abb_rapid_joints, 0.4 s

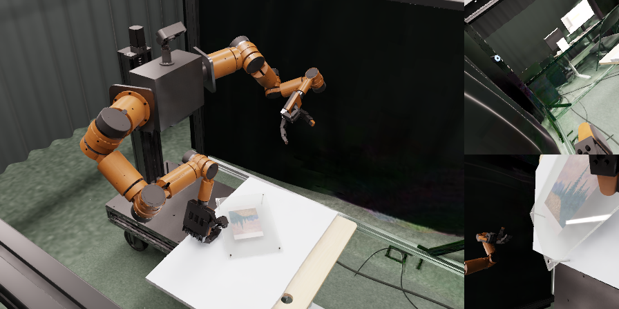R joints 145 -73 23 86 58 -110 -3, 410 -274 35, 26 85 -46, 63 22 75, 34, tips -96 -77 145, -93 -110 148, -68 -126 146, -37 -90 43, -19 -110 35. L joints -71 -54 -152 94 -108 -125 -16, 433 510 181, 93 1 -37, 1 -100 0, 151, tips -94 46 167, -183 208 115, -159 231 111, -37 91 43, -19 109 35. Camera 1210 -1358 1351, -46 68 -56, 83 56 0
T_ROB_R: MoveAbsJ [145.0,-73.2,22.8,86.1,57.9,-110.4,-3.2], vmax, fine, tool0;
T_ROB_R: g_MoveTo 33.9;
T_ROB_R: Set_thumb [-95.8,-77.5,145.4];
T_ROB_R: Set_index [-92.7,-110.3,148.0];
T_ROB_R: Set_middle [-67.8,-126.2,146.4];
T_ROB_R: Set_ring [-37.3,-90.4,42.7];
T_ROB_R: Set_little [-19.4,-109.6,34.5];
T_ROB_L: MoveAbsJ [-70.7,-54.0,-152.4,93.8,-107.9,-124.9,-16.3], vmax, fine, tool0;
T_ROB_L: g_MoveTo 151.0;
T_ROB_L: Set_thumb [-94.1,46.0,166.9];
T_ROB_L: Set_index [-183.3,207.8,115.0];
T_ROB_L: Set_middle [-159.4,231.5,111.1];
T_ROB_L: Set_ring [-37.1,90.8,42.9];
T_ROB_L: Set_little [-18.7,109.3,34.6];

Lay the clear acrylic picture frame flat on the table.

T_ROB_R: MoveAbsJ [145.1,-73.9,23.5,85.1,57.6,-110.7,-3.9], vmax, fine, tool0;
T_ROB_R: g_MoveTo 33.6;
T_ROB_R: Set_thumb [-95.4,-77.7,145.2];
T_ROB_R: Set_index [-93.1,-110.7,148.1];
T_ROB_R: Set_middle [-68.1,-126.6,146.3];
T_ROB_R: Set_ring [-37.8,-90.7,41.8];
T_ROB_R: Set_little [-19.4,-109.6,34.4];
T_ROB_L: Set_index [-183.0,207.5,115.5];
T_ROB_L: Set_middle [-159.1,231.3,111.4];
T_ROB_L: Set_ring [-37.5,91.0,42.2];
T_ROB_L: Set_little [-18.9,109.4,34.3];
